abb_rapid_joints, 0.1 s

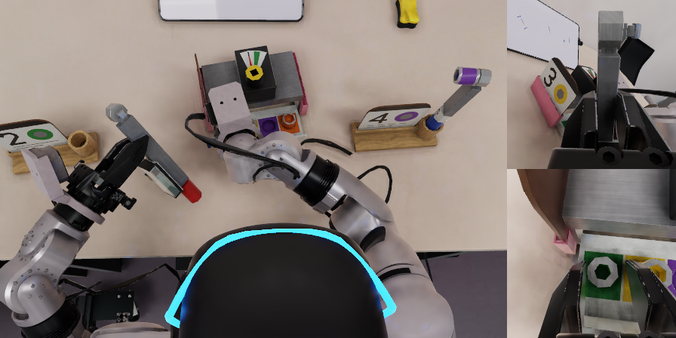R joints -60 -8 41 11 90 47 -69, 338 44 32, 64 18 -75, 27 -96 0, 29. L joints 0 32 45 -35 -90 61 -12, 261 164 184, 81 -59 -1, -47 -66 58, 14. Camera 62 15 671, 30 -1 -95, -4 -100 0
T_ROB_R: MoveAbsJ [-60.5,-7.5,41.1,11.0,90.0,47.3,-69.1], vmax, fine, tool0;
T_ROB_R: g_MoveTo 29.2;
T_ROB_L: MoveAbsJ [-0.4,31.7,45.3,-34.8,-89.8,61.4,-11.6], vmax, fine, tool0;
T_ROB_L: g_MoveTo 13.9;

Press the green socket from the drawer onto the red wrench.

T_ROB_R: MoveAbsJ [-60.5,-7.5,41.1,10.9,89.9,47.3,-69.0], vmax, fine, tool0;
T_ROB_R: g_MoveTo 0.0;
T_ROB_L: g_MoveTo 0.0;
